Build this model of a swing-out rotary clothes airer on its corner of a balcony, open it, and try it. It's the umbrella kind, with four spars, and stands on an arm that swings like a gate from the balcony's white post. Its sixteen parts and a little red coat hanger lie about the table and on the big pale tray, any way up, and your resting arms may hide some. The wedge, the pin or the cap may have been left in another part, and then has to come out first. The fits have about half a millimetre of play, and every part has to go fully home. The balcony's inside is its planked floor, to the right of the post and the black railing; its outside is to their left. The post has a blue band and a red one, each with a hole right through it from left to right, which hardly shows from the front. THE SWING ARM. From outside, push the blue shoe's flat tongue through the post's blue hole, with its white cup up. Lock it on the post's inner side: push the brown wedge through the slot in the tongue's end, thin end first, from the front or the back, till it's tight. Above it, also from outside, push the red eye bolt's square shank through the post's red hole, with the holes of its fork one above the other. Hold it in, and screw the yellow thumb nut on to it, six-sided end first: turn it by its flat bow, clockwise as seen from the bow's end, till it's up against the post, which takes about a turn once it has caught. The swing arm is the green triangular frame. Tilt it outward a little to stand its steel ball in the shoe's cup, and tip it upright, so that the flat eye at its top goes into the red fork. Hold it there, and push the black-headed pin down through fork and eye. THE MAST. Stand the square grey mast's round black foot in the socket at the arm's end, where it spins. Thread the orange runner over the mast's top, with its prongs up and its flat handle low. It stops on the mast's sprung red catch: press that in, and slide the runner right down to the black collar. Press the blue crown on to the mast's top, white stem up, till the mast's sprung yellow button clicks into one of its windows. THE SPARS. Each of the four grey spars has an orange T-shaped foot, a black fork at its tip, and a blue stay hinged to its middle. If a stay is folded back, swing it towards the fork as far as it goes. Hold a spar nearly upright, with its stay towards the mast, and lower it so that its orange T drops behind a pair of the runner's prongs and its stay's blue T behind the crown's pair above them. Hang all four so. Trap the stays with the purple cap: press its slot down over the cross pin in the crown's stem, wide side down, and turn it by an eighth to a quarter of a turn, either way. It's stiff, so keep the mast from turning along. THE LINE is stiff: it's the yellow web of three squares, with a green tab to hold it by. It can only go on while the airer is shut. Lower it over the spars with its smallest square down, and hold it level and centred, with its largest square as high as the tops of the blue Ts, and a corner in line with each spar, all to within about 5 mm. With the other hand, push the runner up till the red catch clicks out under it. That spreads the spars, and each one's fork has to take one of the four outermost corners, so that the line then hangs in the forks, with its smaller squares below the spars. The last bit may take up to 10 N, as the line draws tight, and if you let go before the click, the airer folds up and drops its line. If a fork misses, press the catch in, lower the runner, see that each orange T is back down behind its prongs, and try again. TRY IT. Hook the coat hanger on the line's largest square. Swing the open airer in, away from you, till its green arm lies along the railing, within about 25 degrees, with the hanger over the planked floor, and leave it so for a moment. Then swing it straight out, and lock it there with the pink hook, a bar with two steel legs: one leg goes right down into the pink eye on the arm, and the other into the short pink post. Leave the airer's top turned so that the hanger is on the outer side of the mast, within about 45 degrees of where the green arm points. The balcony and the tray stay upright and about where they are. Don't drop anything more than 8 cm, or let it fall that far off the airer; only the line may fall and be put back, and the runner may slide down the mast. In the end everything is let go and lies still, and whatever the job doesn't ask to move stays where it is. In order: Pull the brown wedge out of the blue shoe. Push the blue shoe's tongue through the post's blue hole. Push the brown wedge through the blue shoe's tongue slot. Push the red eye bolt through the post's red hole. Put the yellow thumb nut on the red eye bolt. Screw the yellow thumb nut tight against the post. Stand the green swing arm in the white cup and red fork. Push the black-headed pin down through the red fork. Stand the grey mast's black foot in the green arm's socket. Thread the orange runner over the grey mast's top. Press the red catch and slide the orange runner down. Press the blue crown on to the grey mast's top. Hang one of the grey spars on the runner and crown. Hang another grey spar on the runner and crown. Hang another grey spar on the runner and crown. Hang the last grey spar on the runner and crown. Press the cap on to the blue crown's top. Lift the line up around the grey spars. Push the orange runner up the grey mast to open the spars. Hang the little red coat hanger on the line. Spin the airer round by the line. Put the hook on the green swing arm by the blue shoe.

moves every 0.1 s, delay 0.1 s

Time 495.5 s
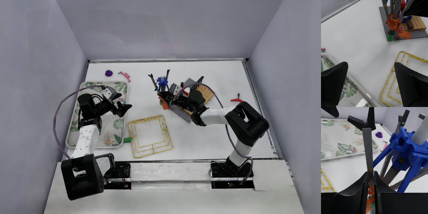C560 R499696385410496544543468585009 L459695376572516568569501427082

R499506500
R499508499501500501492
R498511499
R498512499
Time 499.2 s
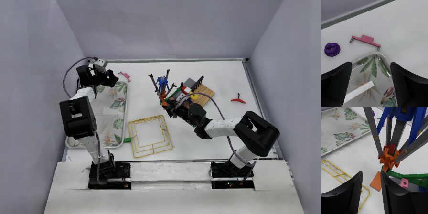C560 R507705375426508566566490575033 L432708427543533584590497456068

R504523494488518498505 L471512537502489502494
R506522493488519498505 L471514537502489503494
R507520493489519498500 L472512536502490503500
R509519492490519497506 L471514536502489503500
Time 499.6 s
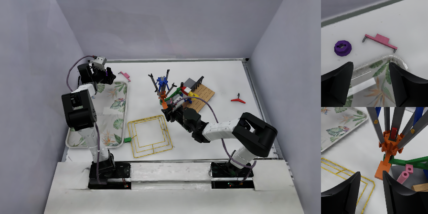C560 R507710372436516575576496565039 L425716436535536586593497463063

R511518492492520497505 L471516534502489503500
R511516491493520497500 L472516532502490502500
R511513492495521498506 L473521530501490502494
R512511494497521498506 L473522527501490502494
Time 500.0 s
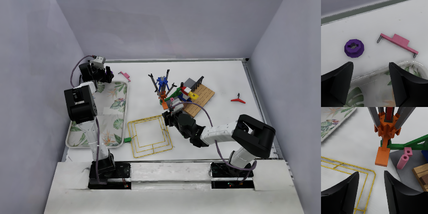C560 R509715368449522583585498552044 L418725444528540587596498471062

R512508496498520498505 L475521525501490502500
R509503499499516498500 L479513520502492502500
R503501509500512499500 L485502515503494502500
R498499517500508500500 L489491512505495502500
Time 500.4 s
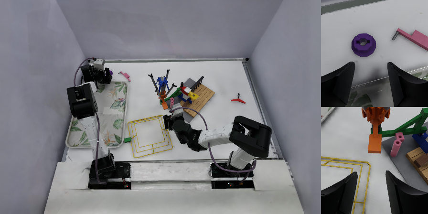C560 R512719366463525589592497539049 L413736448521544587597498477057

R494501520500505500500 L491485511506497501500
R494500520500504501500 L493485511506497501500
R493497519501503502500 L494485510505498501500
R490494516 L494486510505498501500
